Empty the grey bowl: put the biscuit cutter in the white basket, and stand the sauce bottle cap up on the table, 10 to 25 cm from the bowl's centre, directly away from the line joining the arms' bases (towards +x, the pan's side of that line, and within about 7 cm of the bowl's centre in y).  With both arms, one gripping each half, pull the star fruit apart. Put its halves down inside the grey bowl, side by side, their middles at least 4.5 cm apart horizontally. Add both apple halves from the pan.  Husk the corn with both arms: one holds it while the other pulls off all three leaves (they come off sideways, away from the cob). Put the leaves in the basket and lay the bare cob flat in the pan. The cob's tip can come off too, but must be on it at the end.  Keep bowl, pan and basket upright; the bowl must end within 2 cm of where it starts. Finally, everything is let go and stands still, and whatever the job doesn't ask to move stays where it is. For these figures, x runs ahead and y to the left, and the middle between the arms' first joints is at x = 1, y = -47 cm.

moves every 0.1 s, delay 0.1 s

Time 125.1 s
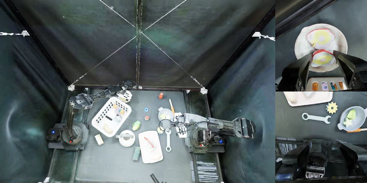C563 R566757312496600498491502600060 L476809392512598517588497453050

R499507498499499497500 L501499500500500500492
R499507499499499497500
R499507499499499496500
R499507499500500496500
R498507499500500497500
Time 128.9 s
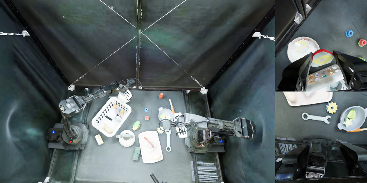C563 R566757312496600498491502600060 L489785385542589516562485423049

R498507499500500497500 L530495487501511492490
R499507499500500496500 L534499486501513492490
R498507499499499497500 L531500487501512493490
R498507499499499497500 L533500484501513493490
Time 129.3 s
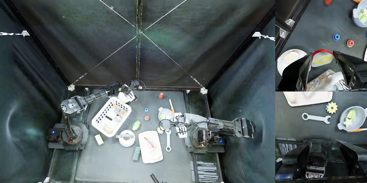C563 R566757312496600498491502600060 L499783380552585510547481414049

R498507499499500497500 L536499483501513492490
R498507499500500497500 L533499485501512492490
R498507499500500497500 L534499483501512492490
R498507499500500497500 L536497483502512490490
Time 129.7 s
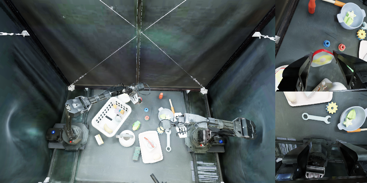C563 R566757312496600498491502600060 L511782375560580503531480407049

R498507499499499496500 L532498485502511491490
R498507499499499497500 L533497483502511491490
R499507499499499496500 L536496481503512490490
R498506499500500497500 L532496483503510491490
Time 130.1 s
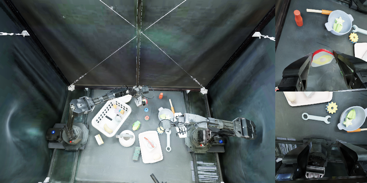C563 R566757312496600498491502600060 L522781370569573496515480403049

R498507499500500497500 L532495481503510490490
R498507499499500497500 L534495480504511489490
R498506499499499497500 L530495483503509490490
R498507499500499497500 L531495481503509489490
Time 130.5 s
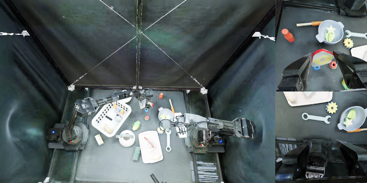C563 R566757312496600498491502600060 L533780363576565490499485401049

R498507499500500497500 L534493480504510488490
R498507499499500497500 L529494483504508489490
R498506499499499497500 L531495481504507489490
R498507499500500497500 L534496480505507488490
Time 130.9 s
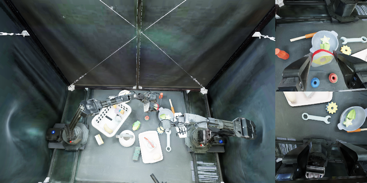C563 R566757312496600498491502600060 L543778357582555484486492401049

R499507499500500497500 L530497482504507490490
R499507499499500497500 L530504483502505492490
R498507499499499497500 L529509488501503494490
R498507499500499496500 L525510491501502496490
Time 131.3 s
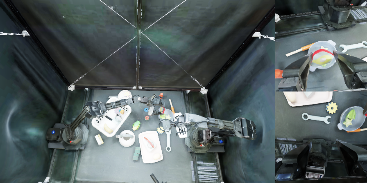C563 R566757312495600498491502600060 L554779351586547480478499402049

R498507499500499496500 L521509493
R499507499499500496500 L517509494
R499507499499500496500 L514509495
R498507499499499497500 L511507497
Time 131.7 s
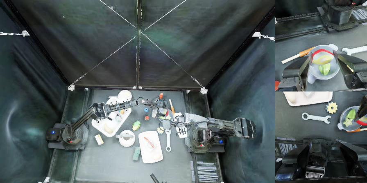C563 R566757312496600498491502600060 L560783349587545480477500403049

R498507499499499497500 L508503497
R498507499500500497500 L506502497
R498507499500500497500 L506502497
R498507499500500497500 L506502496499500499504
